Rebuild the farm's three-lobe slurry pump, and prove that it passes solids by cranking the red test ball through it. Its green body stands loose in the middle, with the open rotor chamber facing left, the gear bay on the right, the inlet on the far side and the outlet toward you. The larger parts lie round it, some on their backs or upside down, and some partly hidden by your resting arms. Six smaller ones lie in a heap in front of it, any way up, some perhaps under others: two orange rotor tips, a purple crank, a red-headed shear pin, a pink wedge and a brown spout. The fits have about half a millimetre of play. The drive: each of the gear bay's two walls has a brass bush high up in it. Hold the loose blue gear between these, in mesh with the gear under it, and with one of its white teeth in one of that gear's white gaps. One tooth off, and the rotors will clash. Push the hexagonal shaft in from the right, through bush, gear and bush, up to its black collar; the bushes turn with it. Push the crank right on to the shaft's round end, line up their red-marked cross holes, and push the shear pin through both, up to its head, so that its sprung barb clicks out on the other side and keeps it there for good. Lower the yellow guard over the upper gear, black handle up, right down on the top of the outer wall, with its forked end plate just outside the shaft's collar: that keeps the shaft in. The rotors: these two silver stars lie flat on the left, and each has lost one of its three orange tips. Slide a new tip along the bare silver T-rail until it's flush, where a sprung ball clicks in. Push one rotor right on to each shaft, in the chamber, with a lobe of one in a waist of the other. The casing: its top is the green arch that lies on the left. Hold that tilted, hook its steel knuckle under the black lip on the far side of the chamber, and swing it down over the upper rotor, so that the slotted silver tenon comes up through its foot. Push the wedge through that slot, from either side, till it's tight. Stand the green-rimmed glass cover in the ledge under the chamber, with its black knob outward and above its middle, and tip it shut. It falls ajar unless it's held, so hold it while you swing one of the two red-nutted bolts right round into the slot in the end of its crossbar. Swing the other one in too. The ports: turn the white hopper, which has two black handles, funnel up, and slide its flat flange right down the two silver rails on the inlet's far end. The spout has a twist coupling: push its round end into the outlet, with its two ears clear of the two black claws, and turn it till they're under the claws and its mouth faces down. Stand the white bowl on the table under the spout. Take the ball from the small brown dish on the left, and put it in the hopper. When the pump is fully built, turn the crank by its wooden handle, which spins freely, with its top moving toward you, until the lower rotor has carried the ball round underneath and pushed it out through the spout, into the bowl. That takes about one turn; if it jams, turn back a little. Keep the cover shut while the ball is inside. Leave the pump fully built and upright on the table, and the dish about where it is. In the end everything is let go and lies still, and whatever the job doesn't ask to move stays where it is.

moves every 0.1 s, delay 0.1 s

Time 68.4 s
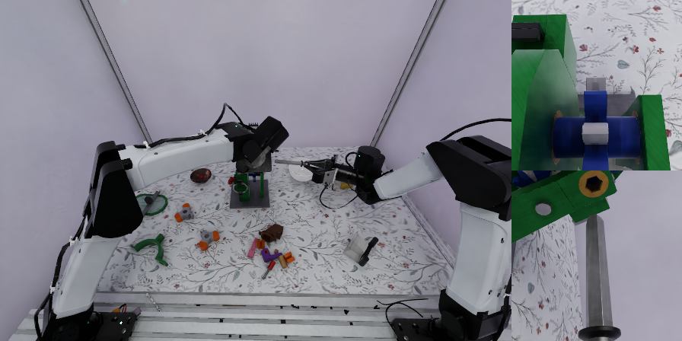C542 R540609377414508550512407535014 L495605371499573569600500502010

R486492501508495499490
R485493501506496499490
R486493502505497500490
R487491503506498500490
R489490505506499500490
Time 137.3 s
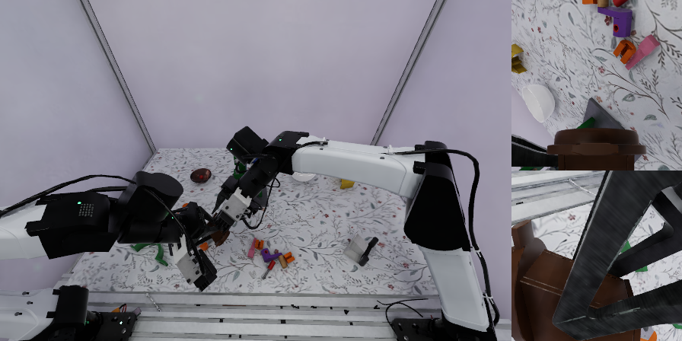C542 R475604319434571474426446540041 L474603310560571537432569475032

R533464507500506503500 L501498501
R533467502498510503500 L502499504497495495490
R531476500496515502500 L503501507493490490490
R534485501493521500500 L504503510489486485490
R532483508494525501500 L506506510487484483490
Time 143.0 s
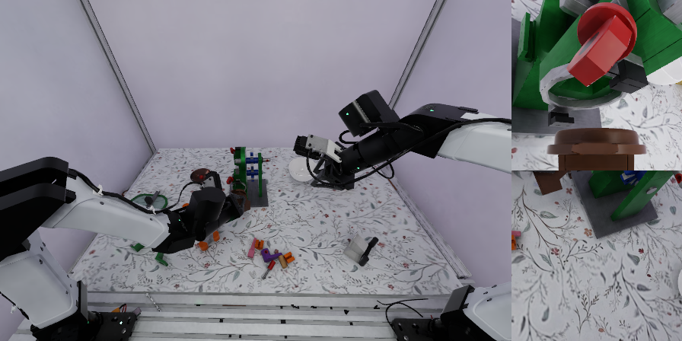C542 R535589338452580535532479592041 L484622347544542579577436491032

hold
L499499502501499500490
L499499503502498500490
L498498506502498500490
L498497510502498500490
L498495513503498500490
L498495515503498499490
L498496513
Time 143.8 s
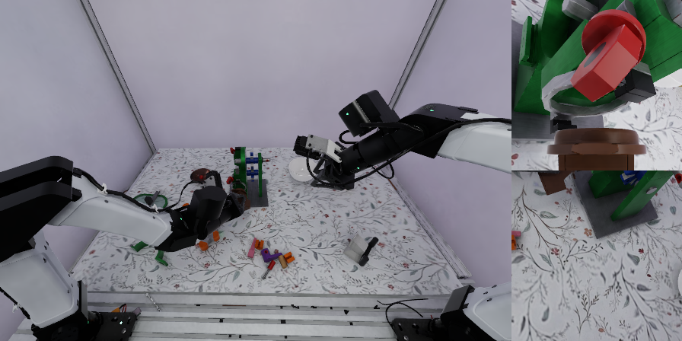C542 R535589338452580535532479592041 L484623349543542580577437492032

L498495511
L499494508
L499492507
L499493507
L499494507
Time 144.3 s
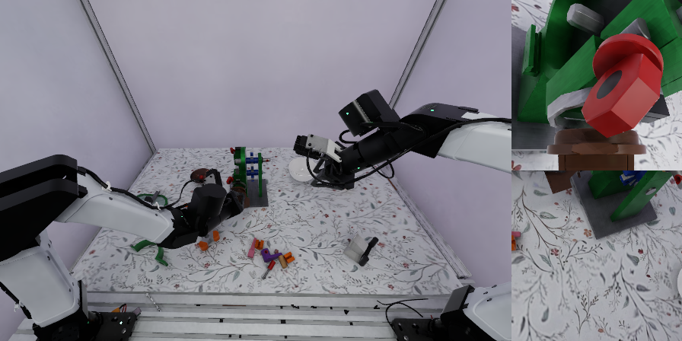C542 R535589338452580535532479592041 L484623351543542580578437492032

L499496506
L498498506
L498500505
L497501505
L496502504
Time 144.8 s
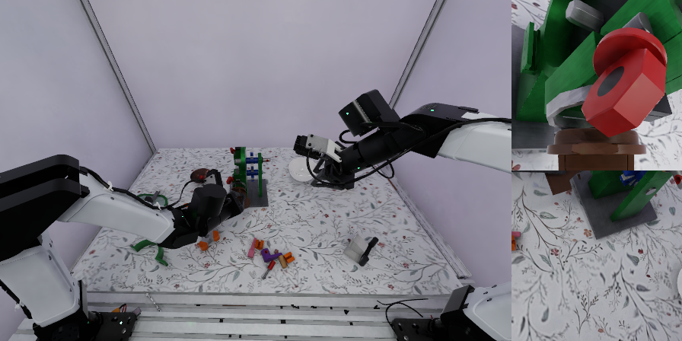C542 R535589338452580535532479592041 L484624351543542579577437491032

L496503504
L496501505500498499490
L495498506498498499490
L495498506496498499490
L495497507494499499490
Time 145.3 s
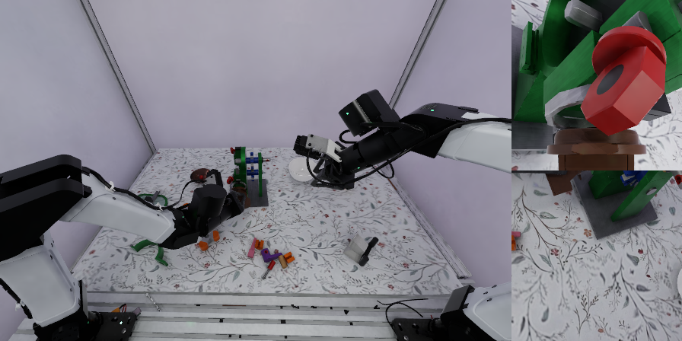C542 R535589338452580535532479592041 L484624351544542580577437491032

L495497507492499499490
L494496507491499499490
L494497507491498498490
L494497506491498498490
L494496506492498498490
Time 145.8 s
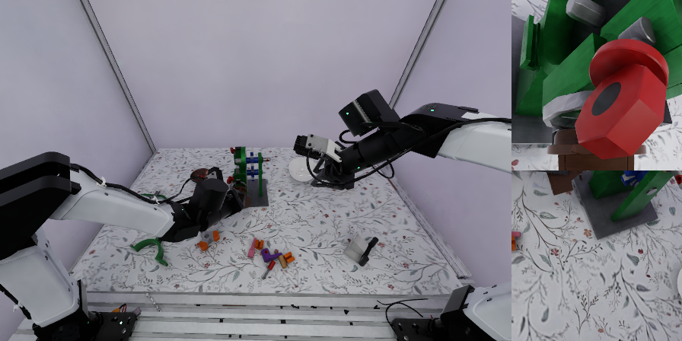C542 R535589338452580535532479592041 L484623352544548576578437495032

L494497506491498498490
L494496506493498498490
L493495507495498498490
L495495508497498498490
L497495509498498498490
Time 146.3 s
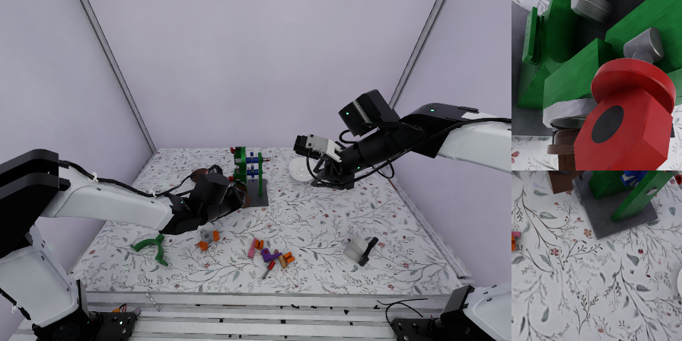C542 R535589338452580535532479592041 L484623352544554572578437500032

L497495509499497498490
L497495509499497498490
L497496508500497497490
L497495508500497497490
L497495509500498497490
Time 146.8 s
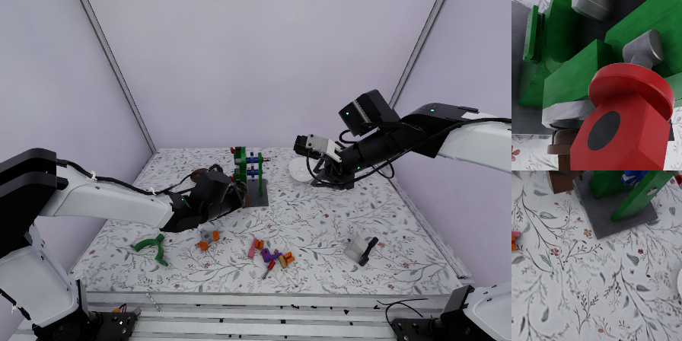C542 R535589338452580535532479592041 L485623352543555571578438501032

L497496508500498497490
L497496508500498497490
L497495508500498497490
L497495508500498497490
L497495509500498497490
L497495508500498497490
L497495508500498497490
L497495508500498497490
L497495505504497497490
L497495502507497497490
L497495500510497497490
L497495497513497498490
L497495495515497499490
L497495494515497500490
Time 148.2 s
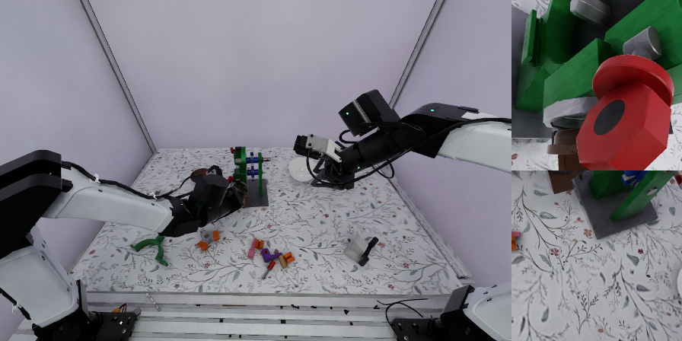C542 R535589338452580535532479592041 L484622352544550575577436498032

L497497495512497500490
L496498497508497500490
L495498499505498500490
L494500498503498500490
L494503497
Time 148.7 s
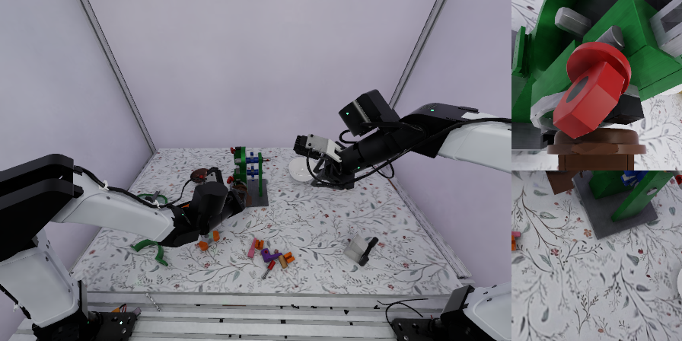C542 R535589338452580535532479592041 L485621351543541580576436492032

L494504496
L495504497
L498501498
hold
hold
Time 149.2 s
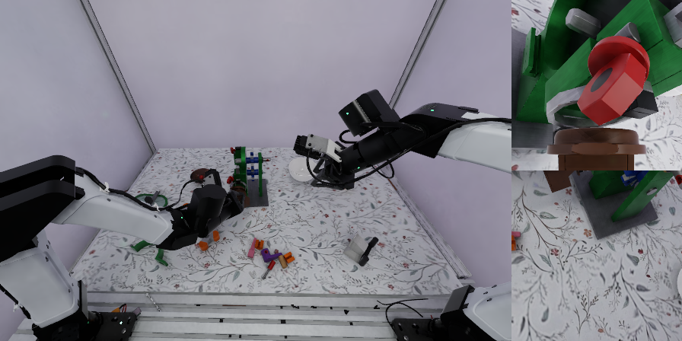C542 R535589338452580535532479592041 L484622351542540581577436492032

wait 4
L501500499
L501500502
L501500506
L500499509
L500499511
L500498511
L500497511
L502497509
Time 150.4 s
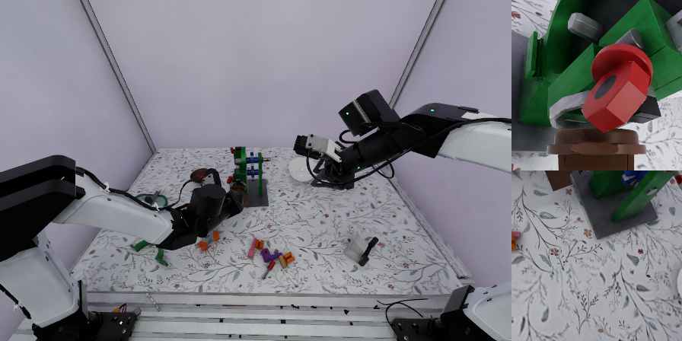C542 R535589338452580535532479592041 L483622352541540582577437492032

L504498507
L504500506
L504502506
L504504506
L503506505
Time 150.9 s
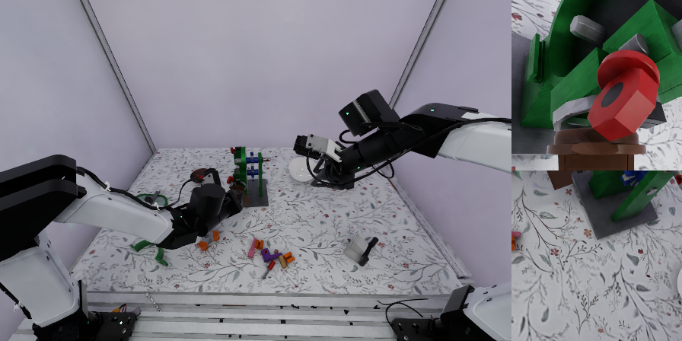C542 R535589338452580535532479592041 L483622352541540582577437492032

L502506504
L501507503
L500504504497501500490
L500501506496501500490
L500500506494501500490
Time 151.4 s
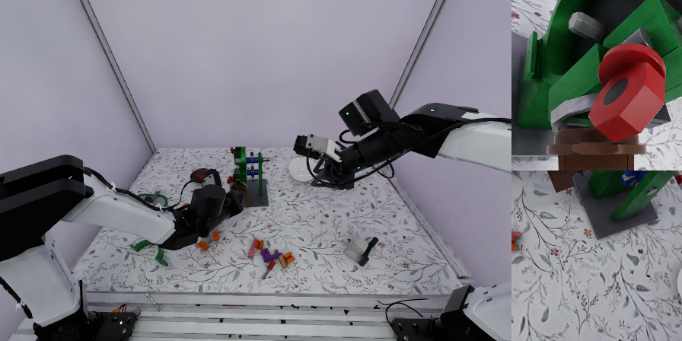C542 R535589338452580535532479592041 L483623352542540582577436492032

L500500506492501500490
L499500505490501500490
L499500504489501500490
L498499504488501499490
L498500504488500499490
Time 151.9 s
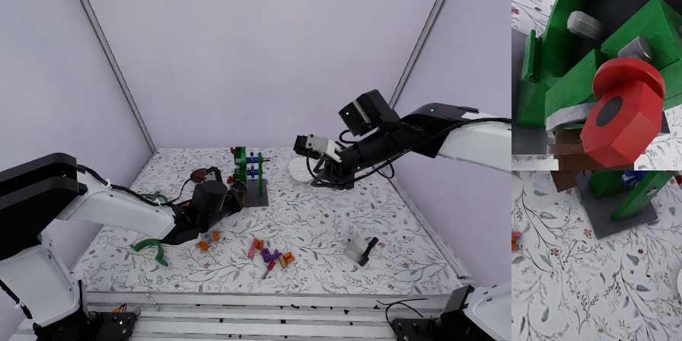C542 R535589338452580535532479592041 L484622353542544579577437494032

L498500503488500499490
L497500503489500499490
L497499503490500499490
L496499503491500499490
L499498503493500499490
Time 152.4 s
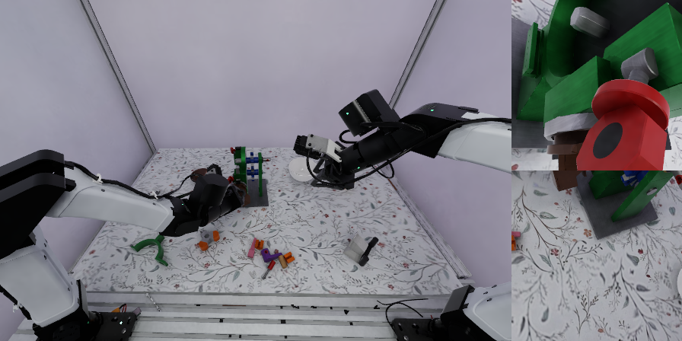C542 R535589338452580535532479592041 L484622354543550576577436498032

L501498503494499499490
L501498503495499499490
L500498503495499498490
L500499503496500498490
L500499503496500498490
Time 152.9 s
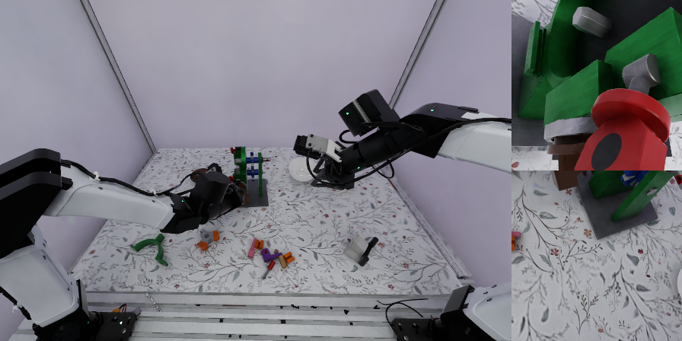C542 R535589338452580535532479592041 L484622354542552575577437500032

L500499503496500498490
L500498503496500499490
L500499502
hold
hold
